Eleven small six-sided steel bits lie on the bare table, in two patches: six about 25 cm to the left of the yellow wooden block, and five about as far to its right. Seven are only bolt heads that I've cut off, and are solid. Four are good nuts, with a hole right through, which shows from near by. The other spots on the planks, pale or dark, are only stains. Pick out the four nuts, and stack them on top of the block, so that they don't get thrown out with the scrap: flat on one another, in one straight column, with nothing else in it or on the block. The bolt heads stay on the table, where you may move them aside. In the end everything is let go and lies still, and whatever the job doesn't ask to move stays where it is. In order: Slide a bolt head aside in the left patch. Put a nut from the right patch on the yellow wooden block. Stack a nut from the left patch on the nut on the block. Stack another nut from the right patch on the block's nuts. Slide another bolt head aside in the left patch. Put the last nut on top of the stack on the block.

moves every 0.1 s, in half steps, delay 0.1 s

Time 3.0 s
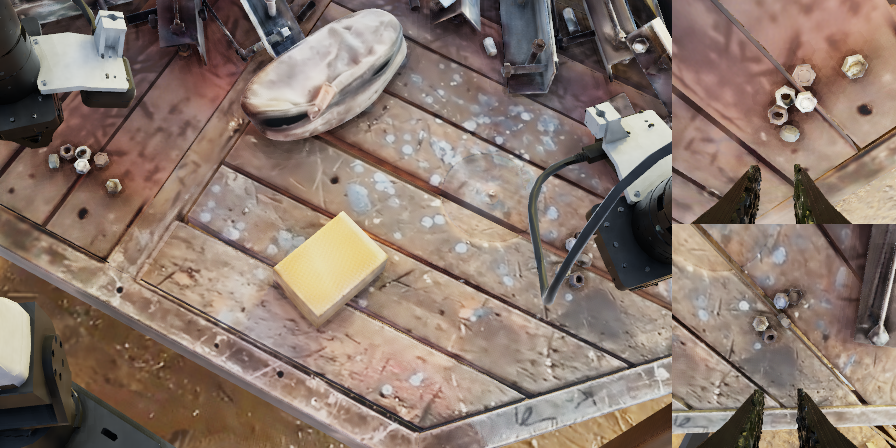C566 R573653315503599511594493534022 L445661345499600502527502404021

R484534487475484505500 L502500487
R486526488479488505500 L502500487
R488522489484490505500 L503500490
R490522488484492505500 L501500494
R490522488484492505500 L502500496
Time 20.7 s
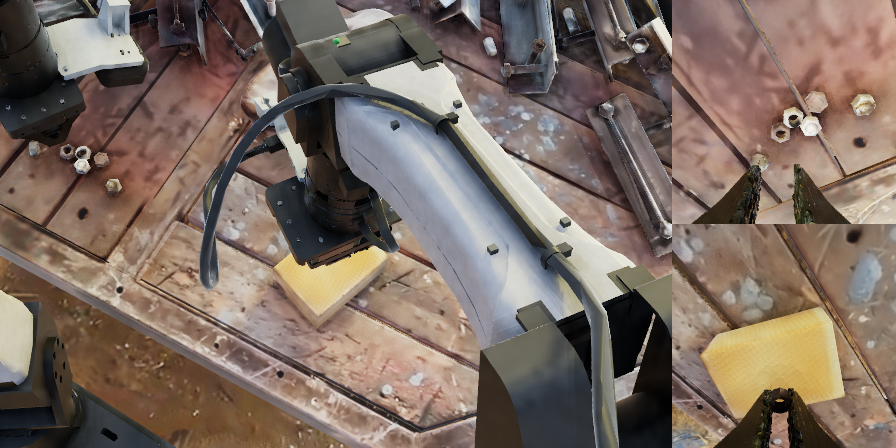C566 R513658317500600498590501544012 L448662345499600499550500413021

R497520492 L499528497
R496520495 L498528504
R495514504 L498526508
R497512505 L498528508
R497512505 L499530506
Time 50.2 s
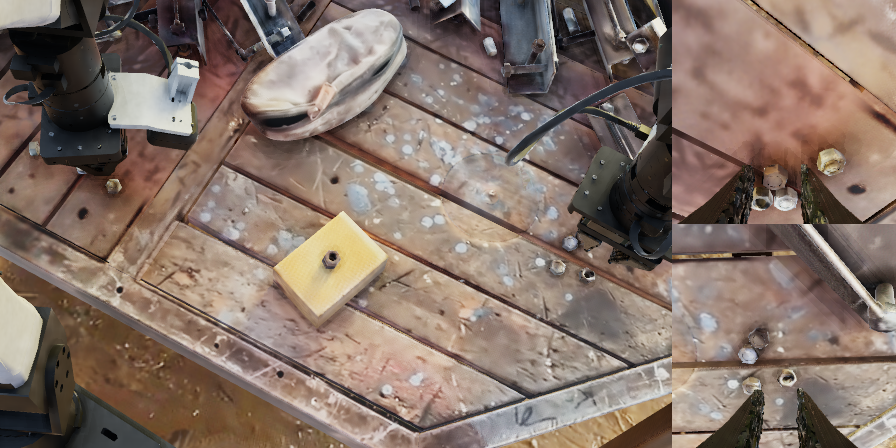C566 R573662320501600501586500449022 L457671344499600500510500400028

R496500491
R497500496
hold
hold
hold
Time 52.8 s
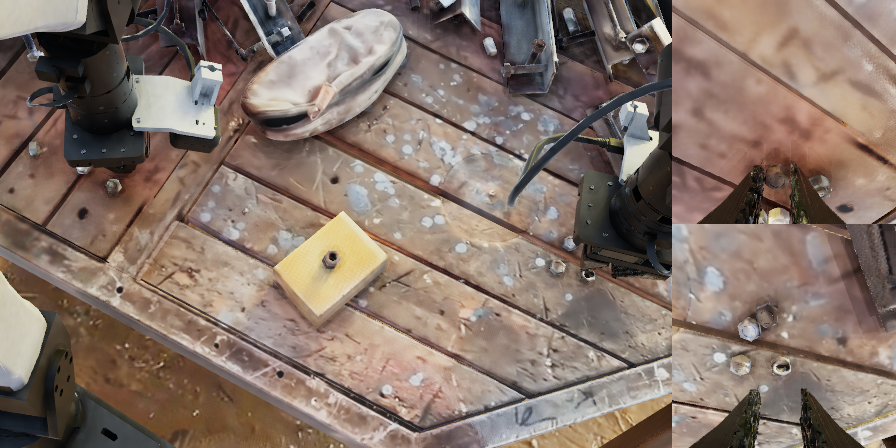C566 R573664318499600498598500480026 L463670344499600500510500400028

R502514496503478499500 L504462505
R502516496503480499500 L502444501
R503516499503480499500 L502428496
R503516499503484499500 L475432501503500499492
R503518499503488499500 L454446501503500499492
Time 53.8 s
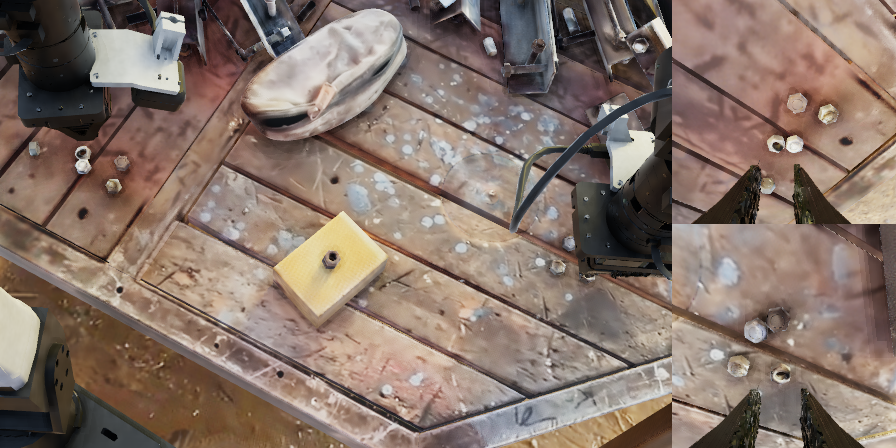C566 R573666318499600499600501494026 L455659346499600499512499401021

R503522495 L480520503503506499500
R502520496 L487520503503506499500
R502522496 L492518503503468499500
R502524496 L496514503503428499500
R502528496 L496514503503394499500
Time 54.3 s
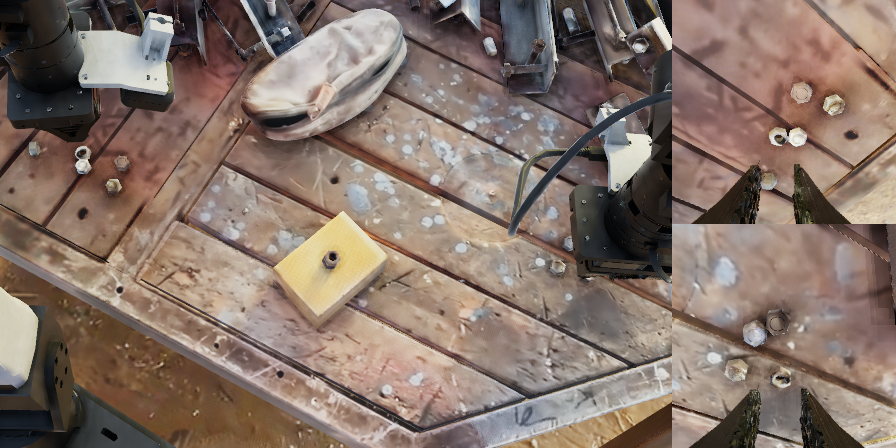C566 R573667318499600499600501495026 L453660346499600498523499403021

R502528496 L496514503503376499500
R501530494 L496512503503366499500
R502528496 L496512503503362499500
R502524496 L496512503503358499500
R501520498 L497512501503356499500
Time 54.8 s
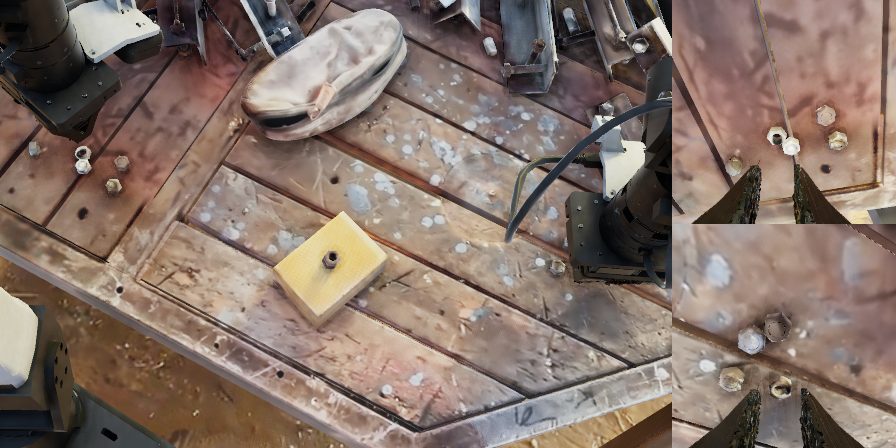C566 R573670318499600498600501495026 L453660346499600498588500453021

R502516496 L499512502503396499500
R500514496 L499512502503434499500
R501514494 L499512502503466499500
R501514494 L499512502503482499500
R500510496 L499512502503490499500
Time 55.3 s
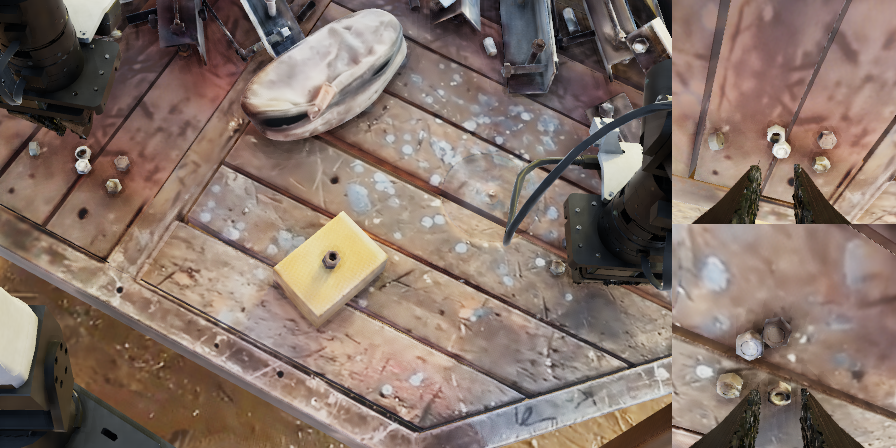C566 R573671317499600498600501495026 L453660346498600498599501486021

R502504501 L499512502503494499500
L498510504
L497506505
L497502505
hold
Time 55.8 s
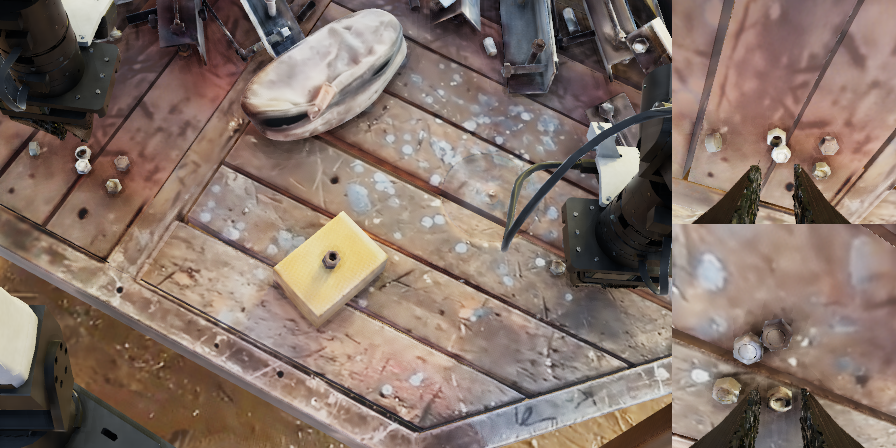C566 R573672317500600499600500495026 L453662346499600499599501489021

hold
hold
hold
R499500497499500502482
R499500497499500502482
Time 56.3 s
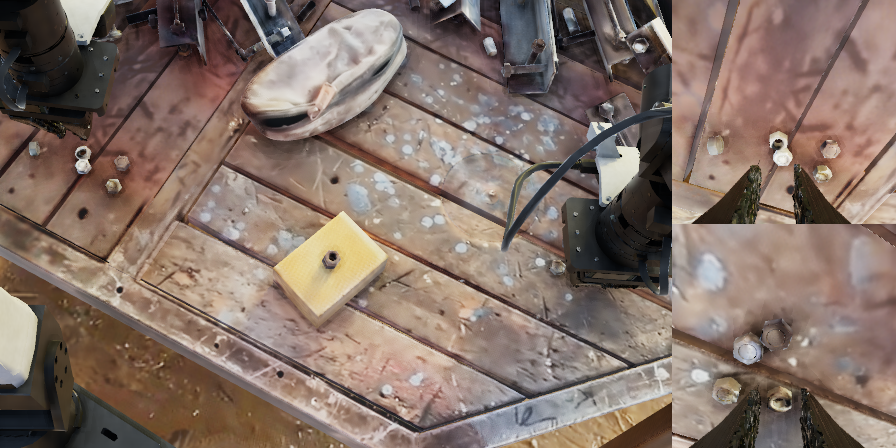C566 R573672317500600499600500495017 L453662346499600499599501489021

R501500498500500500491
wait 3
R501486498500500500505
R501470498
R501446498
R501422498
R475396501500492500500
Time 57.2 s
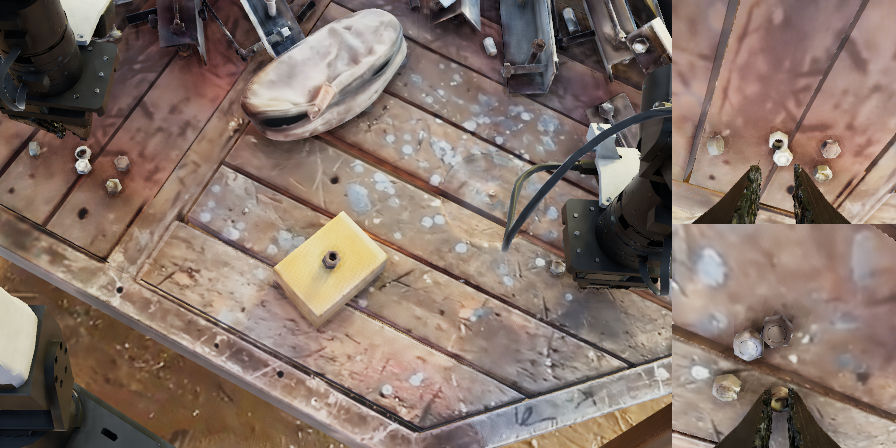C566 R573670316499600497600501495012 L453662346499600499599501489021

R451380504504484500500
R426388500504478500500
R407402498503474499500
R406420495502476501500
R410434492500480500500
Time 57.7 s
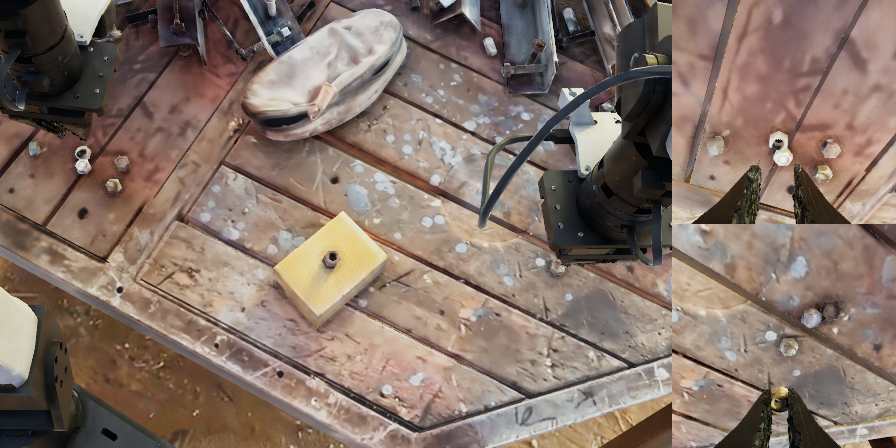C566 R559658317499600497599501510012 L453662346499600499599501488021

R413440494503482499500
R414438497504484500500
R411440499507484499500
R410442501509486500500
R411446502508486502500
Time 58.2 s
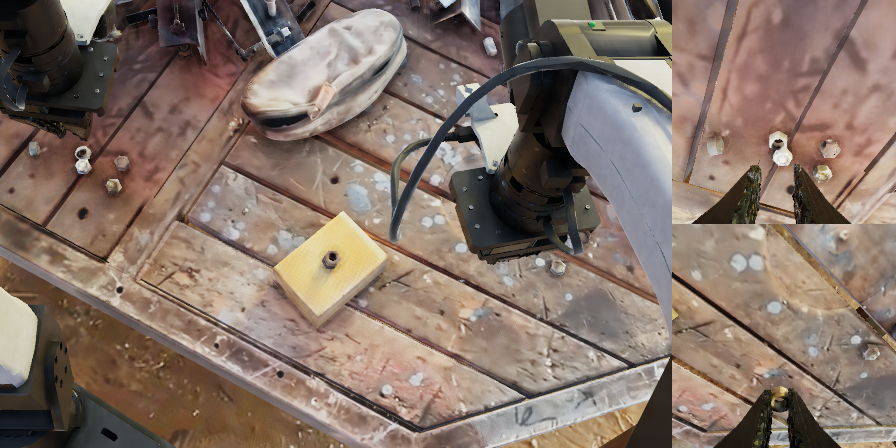C566 R542656316500600495597501526012 L453662346499600499599501488021

R411450502506486501500
R410456501506488501500
R411468499504488500500
R417484496502488501500
R428494497500490500500
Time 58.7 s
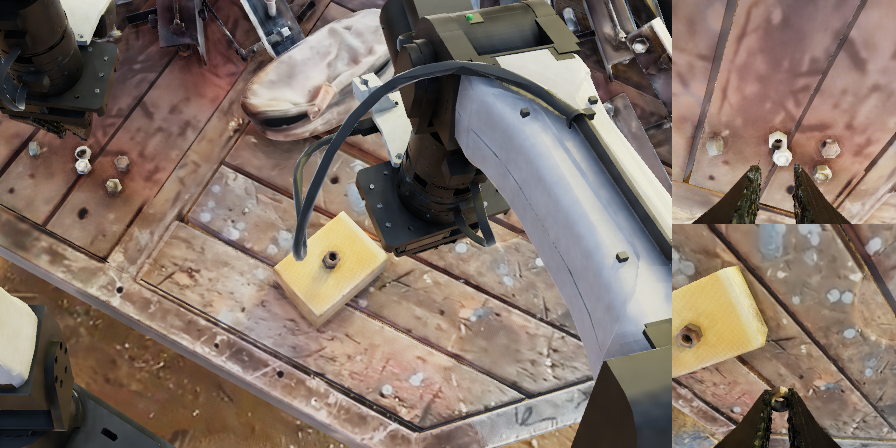C566 R526652317499600500593501538012 L453662346499600499599501488021

R443502498498494499500
R450502501498496499500
R458498503500498500500
R468492506
R475494505502500501500
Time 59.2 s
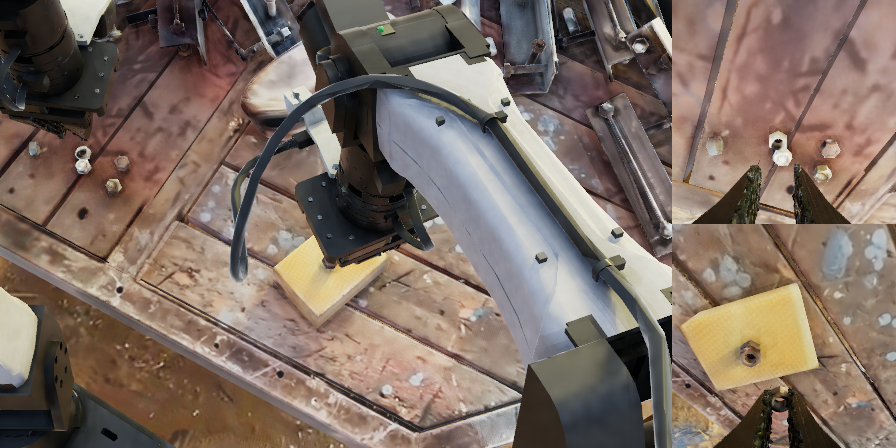C566 R517655316500600498590501544012 L453662346499600499599501488021

R477496506
R477500506
R476504508
R475506510504500502500
R474508511
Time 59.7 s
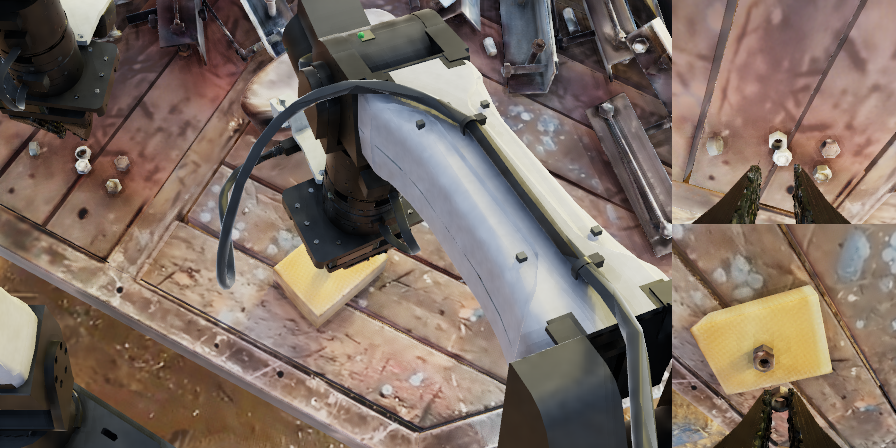C566 R516656315501600497589501545012 L453662346499600499599501488021

R477504511
R481500511
R484498510
R487498509
R487498509
R487498509
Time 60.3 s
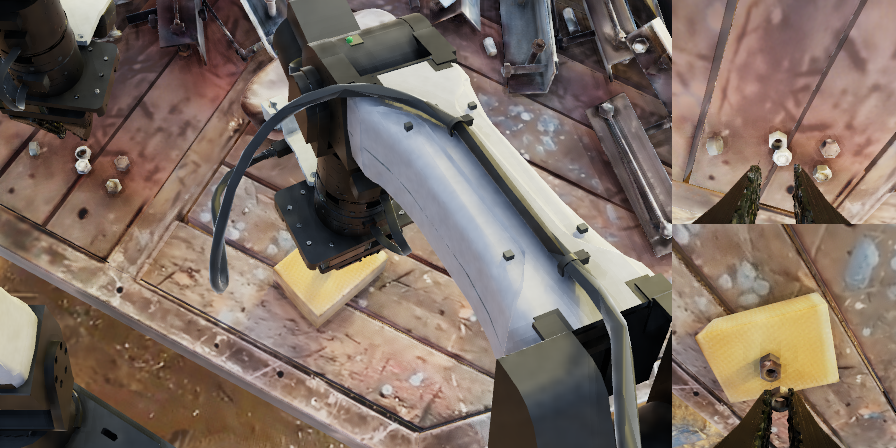C566 R514657315500600497589501545012 L453662346499600499599501488021

R487498507
R489494508
R494492508
R496492507
R500496504
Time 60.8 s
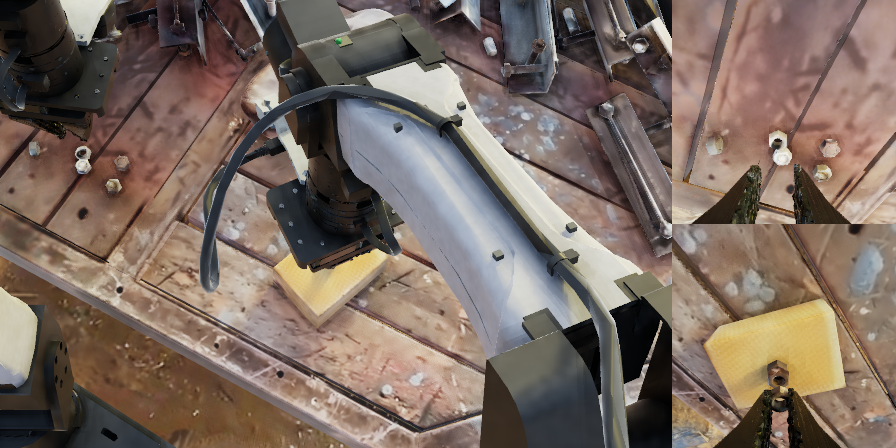C566 R513657316500600498590501544012 L453662346499600499599501488021

hold
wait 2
R499504497500494500500 L501514498
R498508495500490500500 L499526497500498500500
R498508495500490500500 L498526499
R499510493498490499500 L498526513
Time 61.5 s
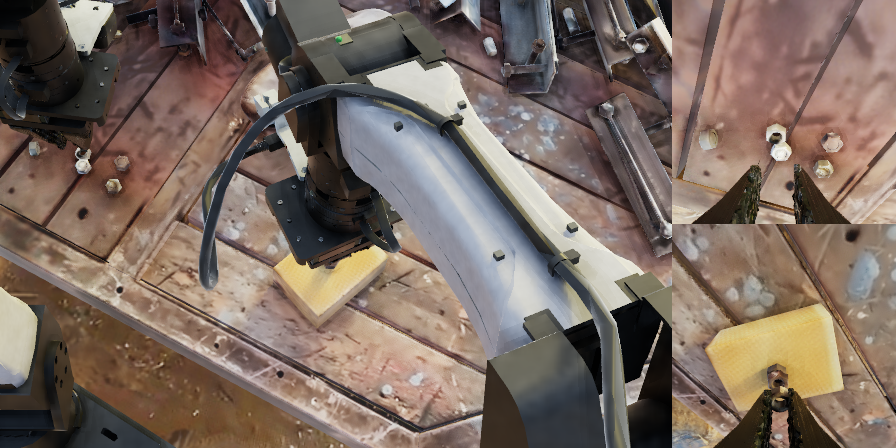C566 R512657317499600500589501545012 L453664343499600495599501489021

R501512489496490498500 L500526522509498500500
R502514487496492498500 L500528522509498500500
R502514487496492498500 L500528522507498499500
R502514487496492498500 L500522522507498499500
R503518486495492497500 L500520522509498500500
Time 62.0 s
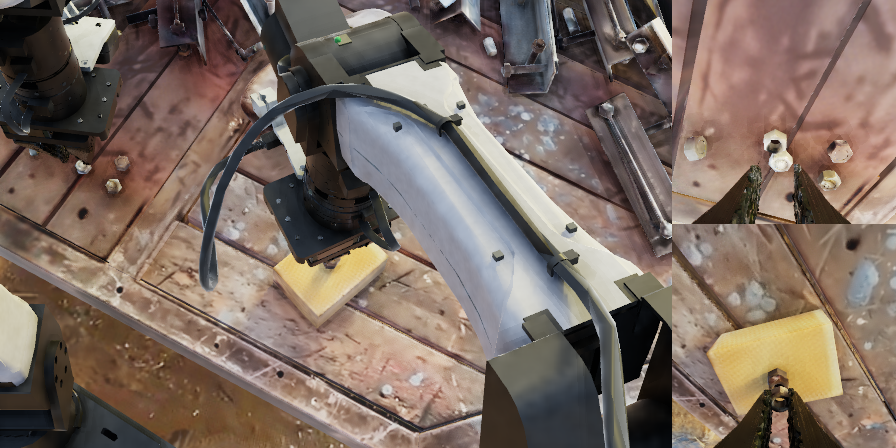C566 R512657318499600501589500546012 L453668343499600495599500489021

R503520486495492497500 L501522521509498500500
R504522484495494497500 L501522521506498501500
R504522484495494497500 L500516522506498501500
R505520482495494497500 L501512521506498501500
R504518484495494497500 L501506521509498500500
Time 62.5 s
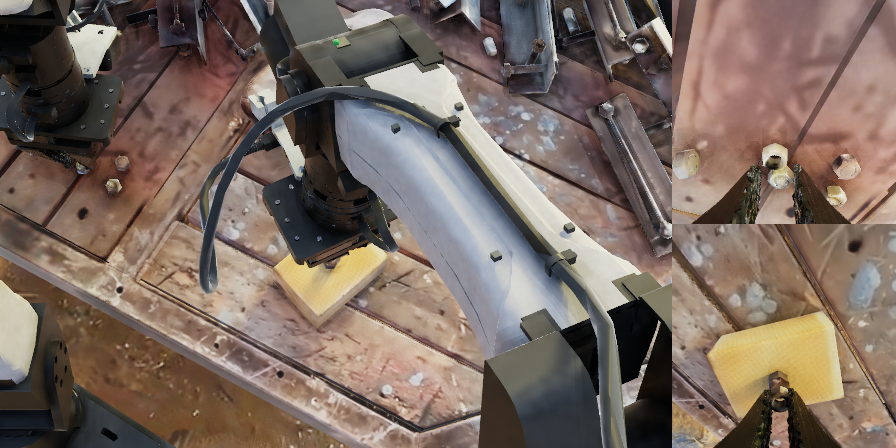C566 R512657317499600501588500547012 L453670343499600495599500489021

R504516484495494497500 L501506521509498500500
R504516484495494497500 L502506519506498501500
R505512487495494497500 L502506519506498501500
R502508492 L501504516
R502502496 L500502513
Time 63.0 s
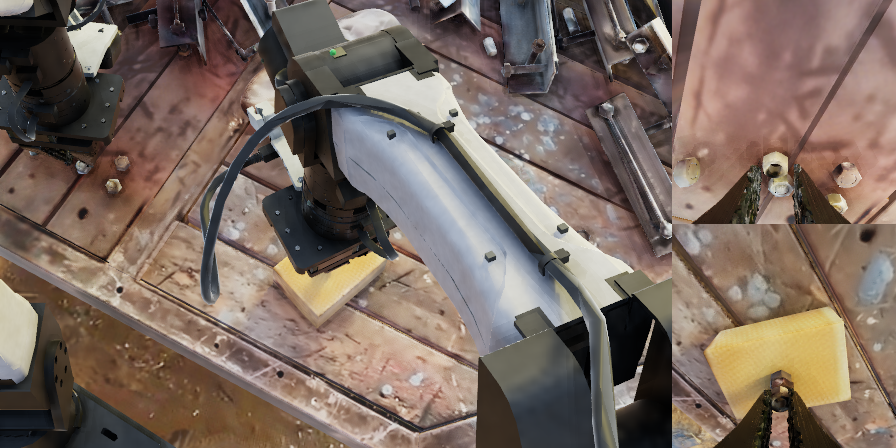C566 R512659316500600499587501549012 L453671345499600497599501489021

R502502496 L500500509
R502502496 L499500506
R502502496
R502502496
R502502496
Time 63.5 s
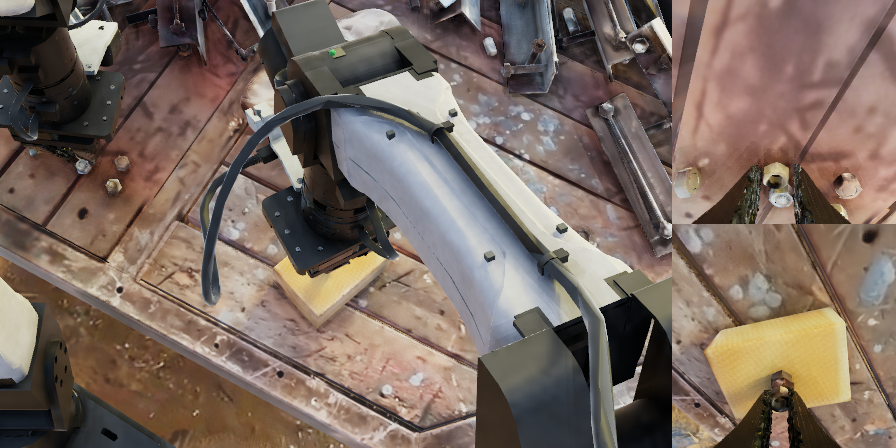C566 R512659316500600499587501549012 L453671345499600498599501490021

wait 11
R504500500
R508500502
R508500502
R508500502
R506500501
R506500501
R504500500
hold
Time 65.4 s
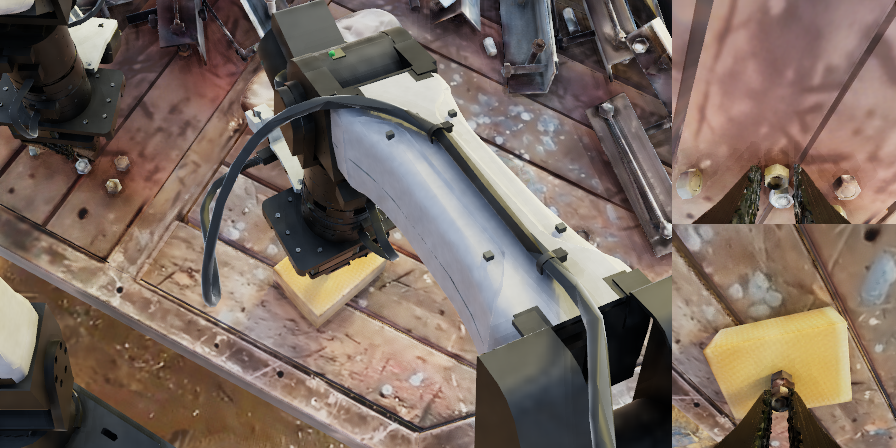C566 R512659316500600499587501550012 L453671346499600499599501490021

hold
hold
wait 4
R503500499500502500518 L501500498500502500487
R502500501500500500518 L501500498500502500487
R500500500500500500511 L501500498500500500494
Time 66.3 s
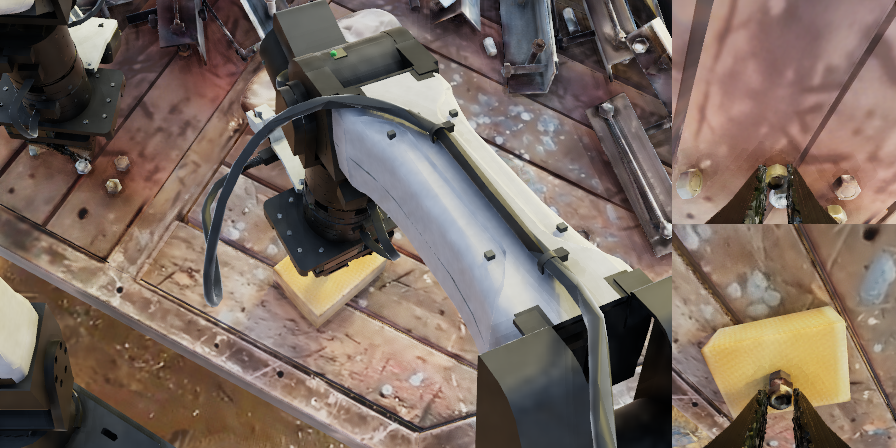C566 R513660316500600498587501550028 L453671346499600499600501490012

hold
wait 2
R499482502 L499486497500500500504
R499468502 L499470497
R499444502 L501446498
R495420509 L500424500
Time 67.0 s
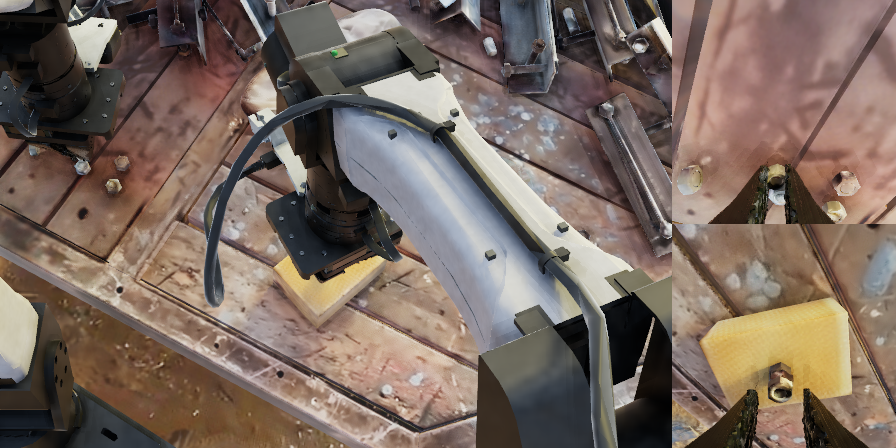C566 R513658315501600496587501550028 L453669346499600497599501490012

R512404511505500503540 L524406488503508499500
R529396508504500502540 L548398468500514500500
R557418502502500501540 L570418450497518501500
R573436501504500502527 L576438442496516500500
R580452501504498502517 L573454441496512500500
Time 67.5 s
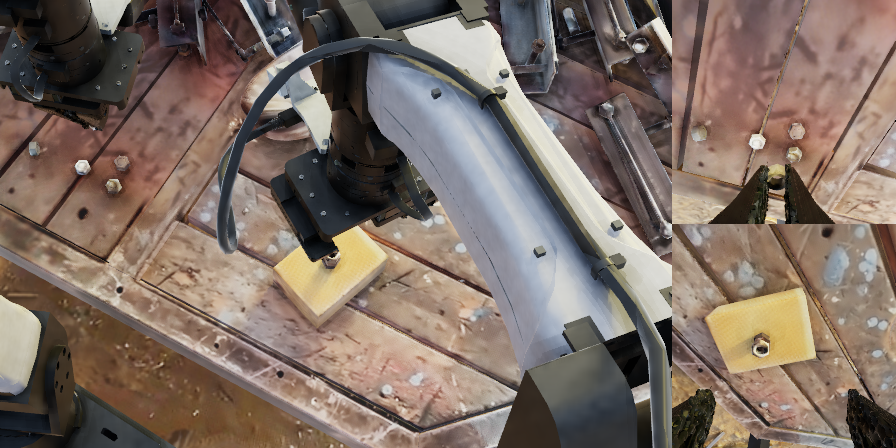C566 R520647317501600495588501548090 L462654344499600501598501479012

R555454501507496504500 L547468456496504500500
R554454500508494502500 L549470462498504499500
R556456499508494502500 L557472464500504500500
R567458500508494502500 L573470458503508499500
R555460499510496503500 L557472468504506497500
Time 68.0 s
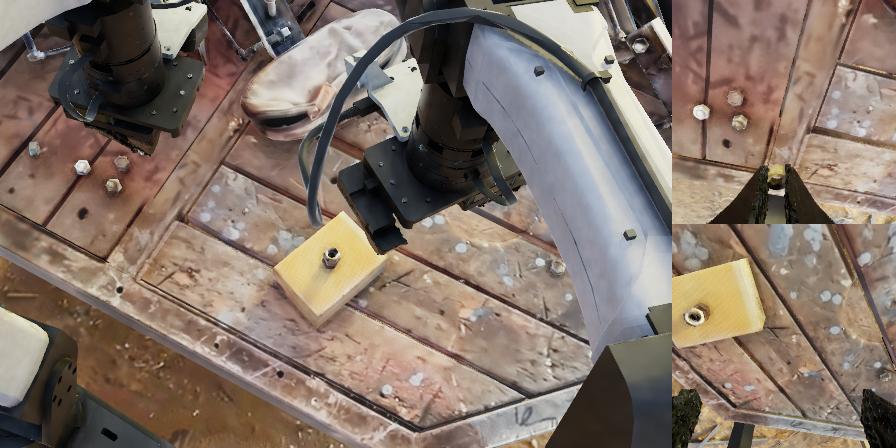C566 R533645319501600494588502548093 L475651336498600498595502469012

R558460500510496503500 L552476468504502497500
R557460502510494503500 L557478468503502499500
R566458507510494503500 L574480461503508499500
R552458504510494503500 L556482470504506497500
R553456507511494501500 L553488471501502498500
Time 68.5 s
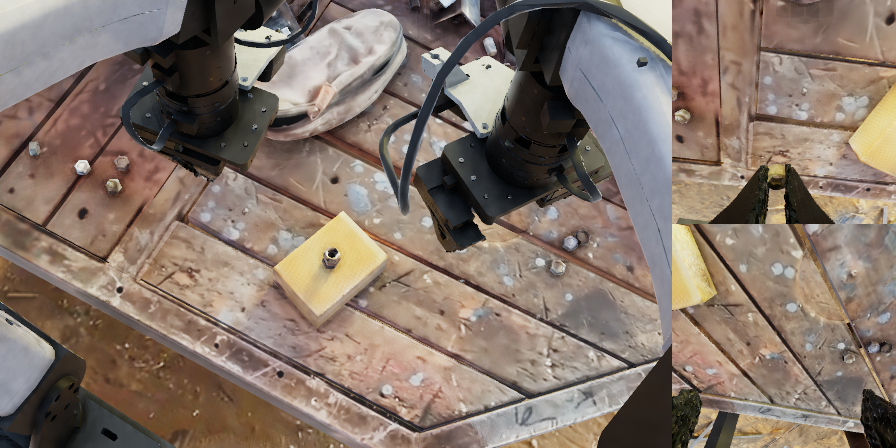C566 R548645319500600493588503547093 L489648329498600500591502459012

R553454511513494502500 L557494466498502499500
R563452514513494502500 L574496461500506500500
R549456514513494502500 L556500470
R537462512511496501500 L549506474500502500500
R520468510509494500500 L549508478499502497500
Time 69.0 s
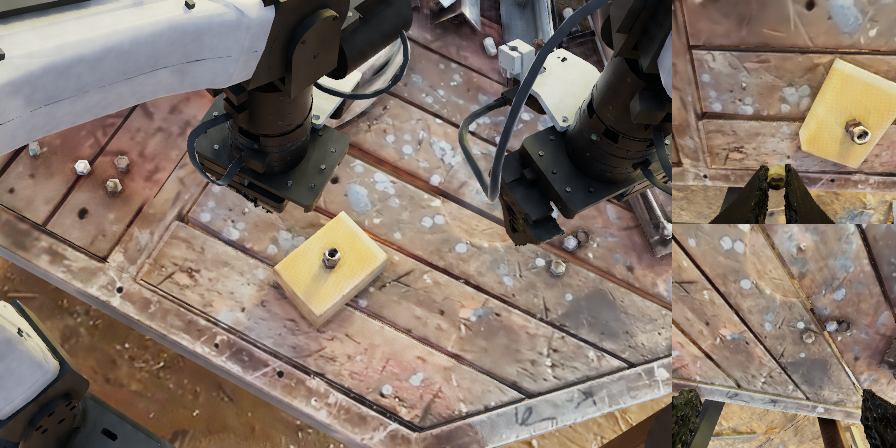C566 R560643320500600495588503546093 L499648323497600499589502454012

R512470511509494500500 L556510479499504497500
R514472512509494500500 L556510482502504496500
R515476510508496502500 L550508490504502493500
R512476511506498501500 L538504497504500493500
R504478509506498501500 L533506501504498493500
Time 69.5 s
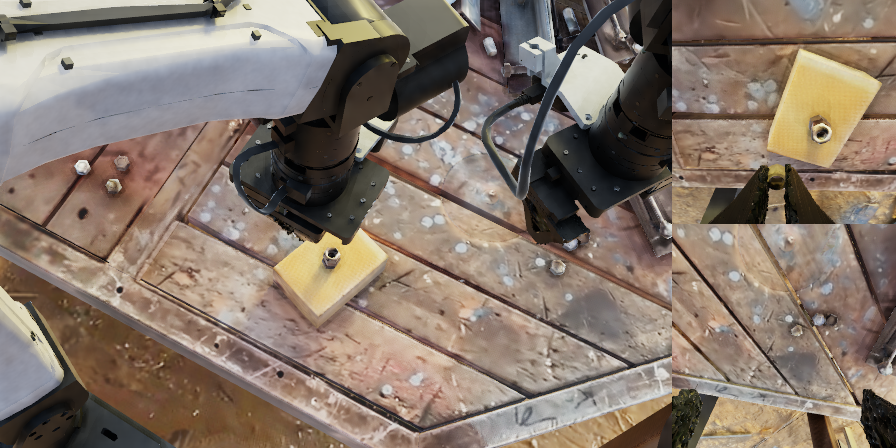C566 R563641320500600496587502549093 L506651318495600498586503450012

R499480511506498501500 L530508502504498493500
R496486507 L531512500504500493500
R496486507 L531512500504500493500
R495486509506500501500 L530514499504500493500
R497486510 L527516500503500495500
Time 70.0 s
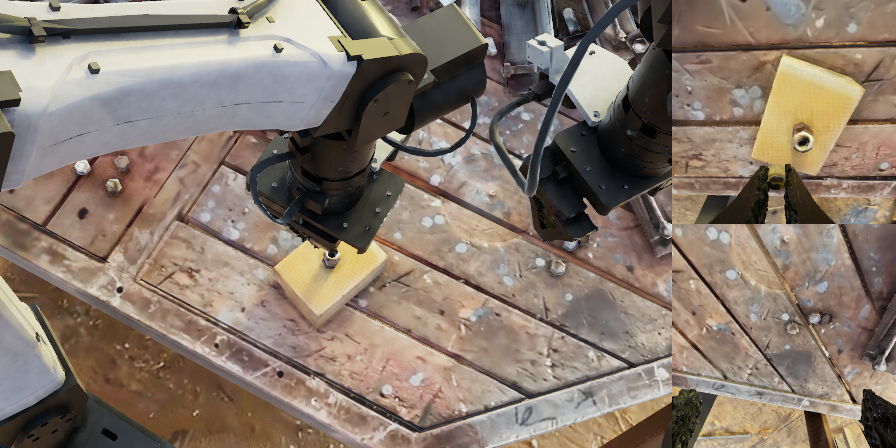C566 R563640320500600496587502549093 L509653317496600499586503449012

R496488507 L523514498
R498490504 L518512500
R497494501 L513508500
R497496501 L511506501
R497496501 L511506501
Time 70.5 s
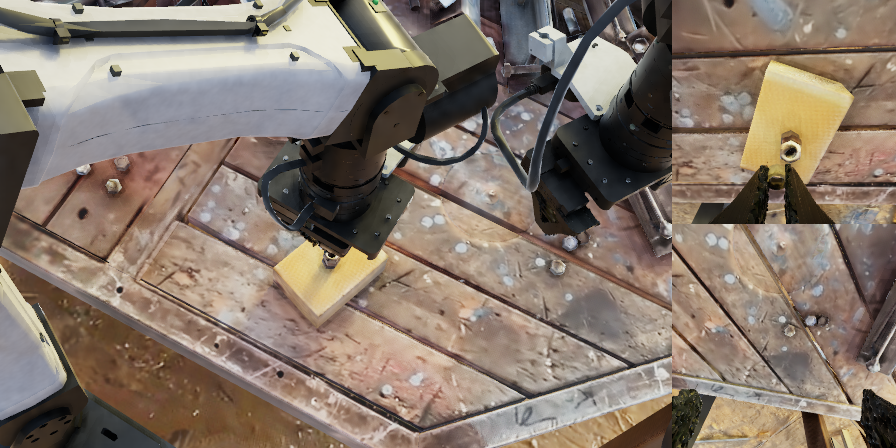C566 R563639321500600498587501549093 L511654317496600499586503449012

R500496500 L509506500
R500496500 L507506499
R500496500 L504506497
R497496501 L501504498
R498496499 L497504496
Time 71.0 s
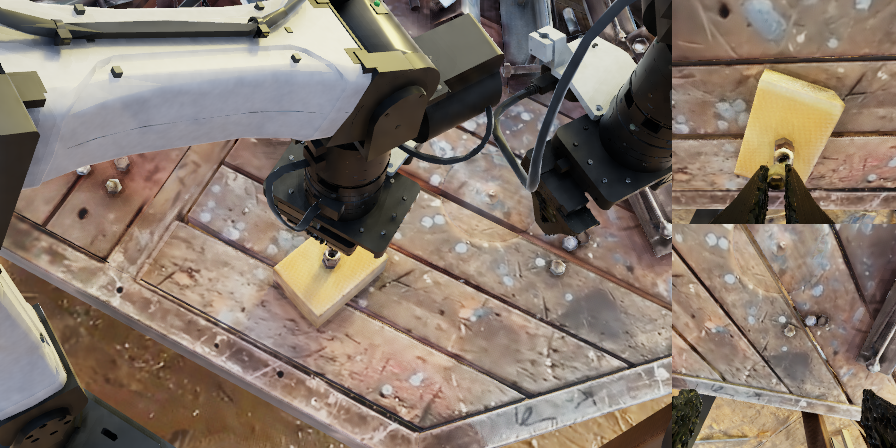C566 R563639321500600498587501549093 L512654318499600501586501449012

R500496500 L496504495
L496504495
L496502498
R497496501
R498496499
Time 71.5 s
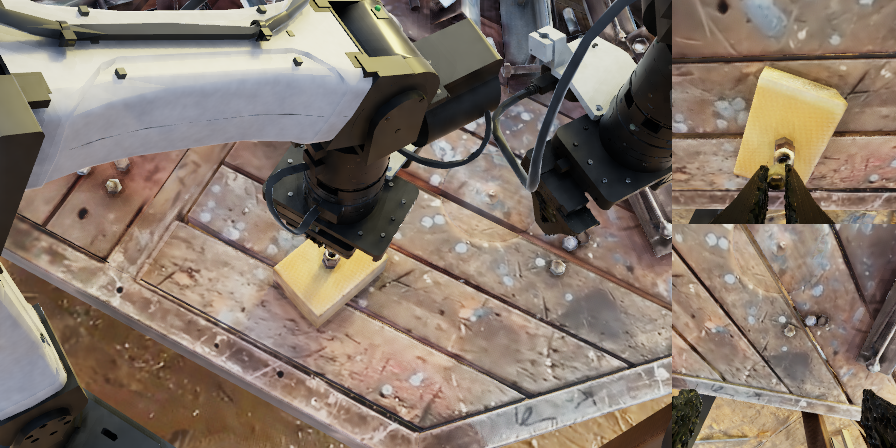C566 R563639321500600498587501549093 L512655317498600500586502449012

hold
L500504496
L502508492
L502508492
L503506495
L503506499
L503510499
L503510499
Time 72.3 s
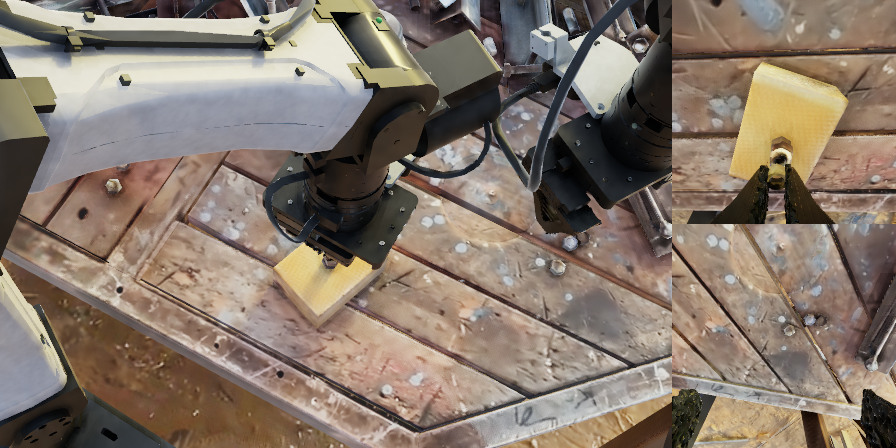C566 R563638321500600499587501549093 L512656316498600500586502449012

L503508499
L502504501
hold
hold
hold
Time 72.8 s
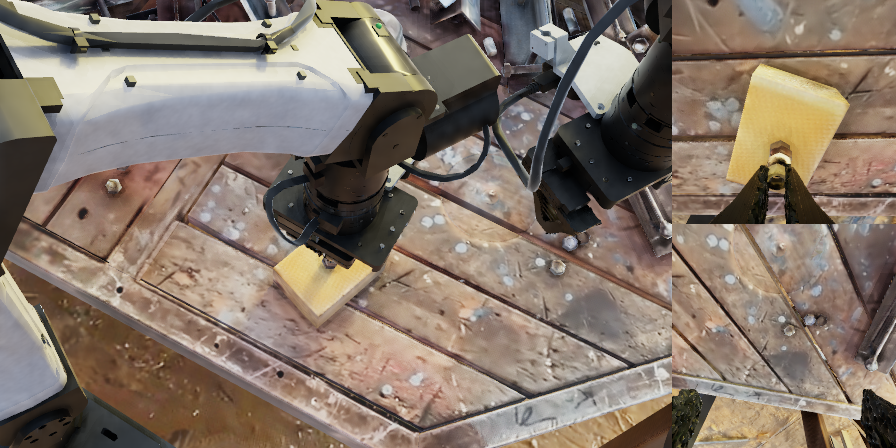C566 R563638321500600499587501549093 L512657316498600500586502449012

L500502500500498500518
L500502500500498500518
L500502500500500500511
hold
hold
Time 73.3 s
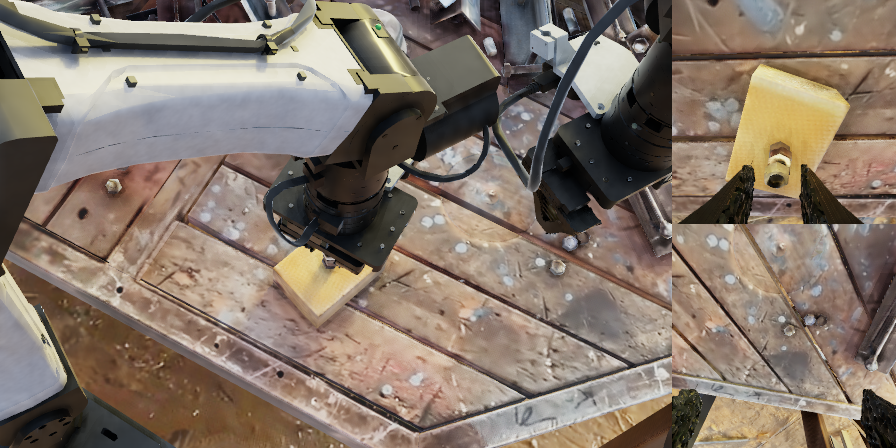C566 R563639321500600498587501549093 L512657316498600500586502450028

hold
L500484500
L500470500
L500446500
L500420500
L491404509501500498540
L476400512500500500540
L457418518499500502540
L451436522499502502526
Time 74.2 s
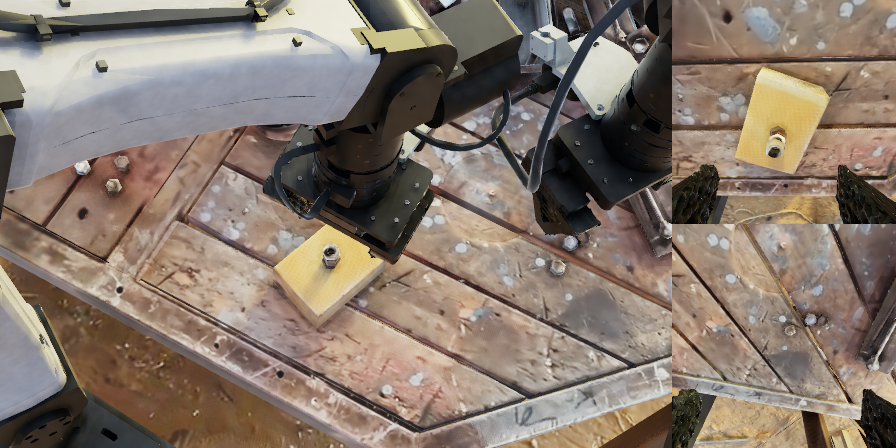C566 R563639321500600498587501549093 L512645320498600501587502451084

L451452522497504501516
L460458518498506499500
L470458514501508498500
L480458508502508496500
L483458507503508495500
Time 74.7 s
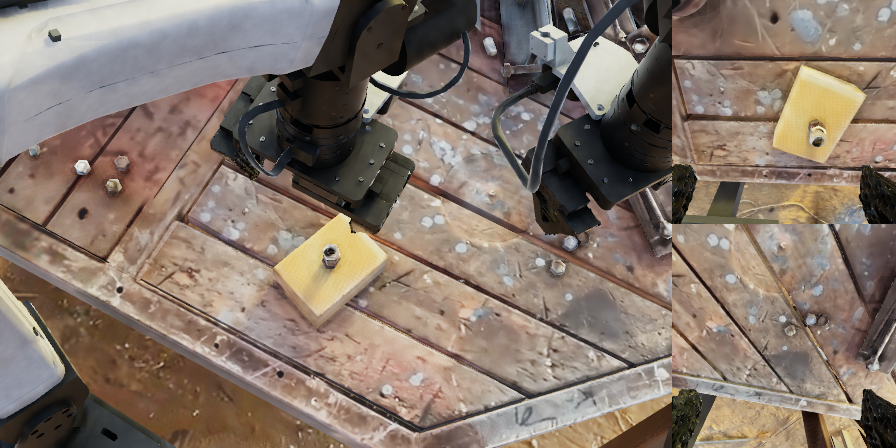C566 R563639321500600498587501549093 L506644323496600499587503451093

L482460509503506495500
L480460512503504495500
L480460512503504495500
L484462510503506495500
L488462505503506495500
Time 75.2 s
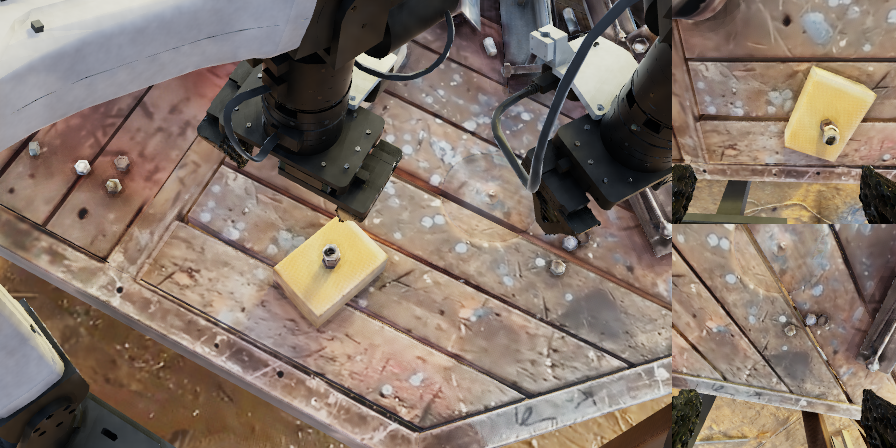C566 R563639321500600498587501549093 L503643325496600499587503451093

L492464503503506495500
L495464502503504495500
L495464502503504495500
L495464502503504495500
L496466500503504495500
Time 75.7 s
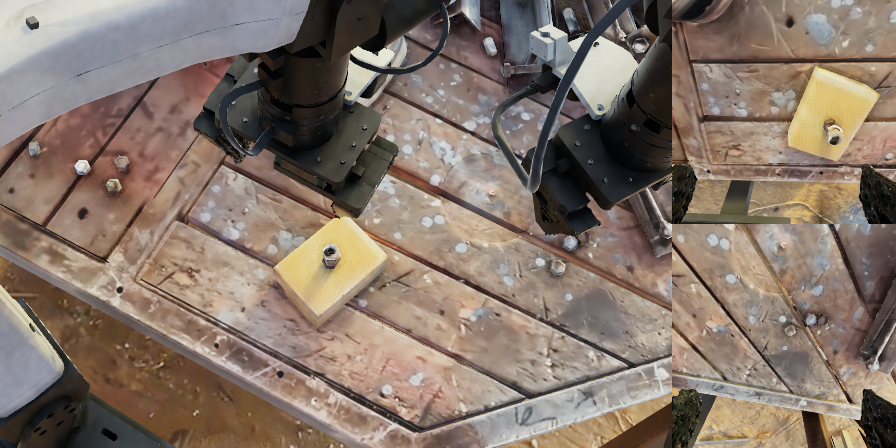C566 R563639321500600498587501549093 L503641326497600499587502450093

L496470500
L496482495
L497494496
hold
hold
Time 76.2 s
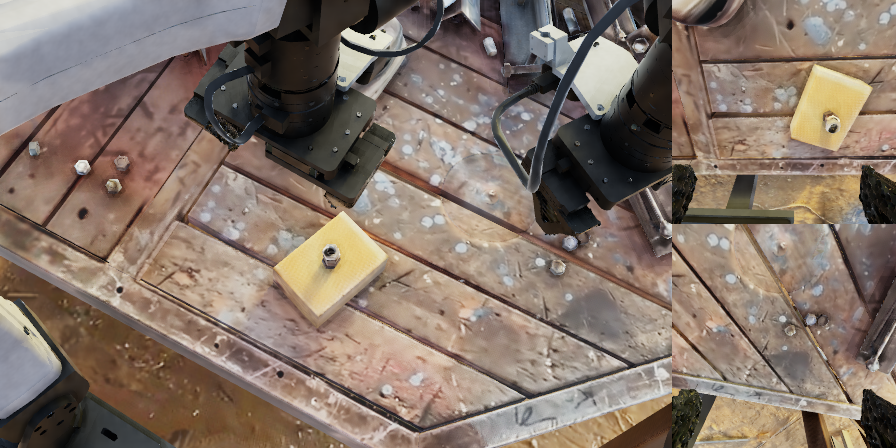C566 R563639321500600498587501549093 L502638325498600500586502449093

hold
hold
hold
hold
hold
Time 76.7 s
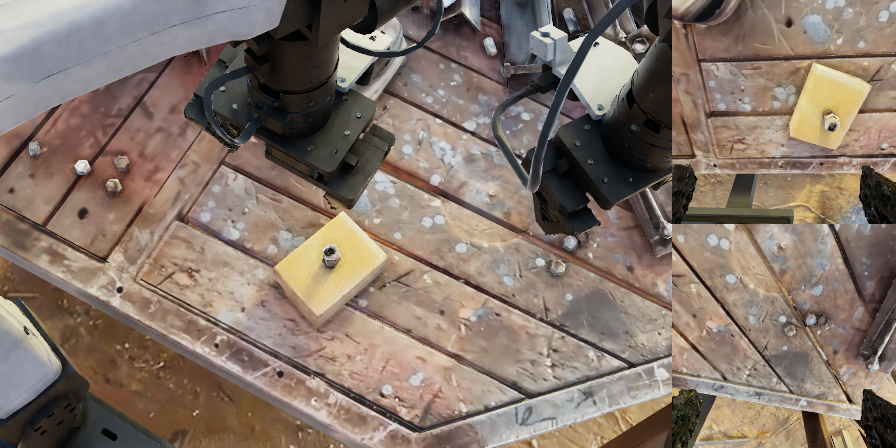C566 R563639321500600498587501549093 L502638325498600500586501449093

hold
hold
hold
hold
hold
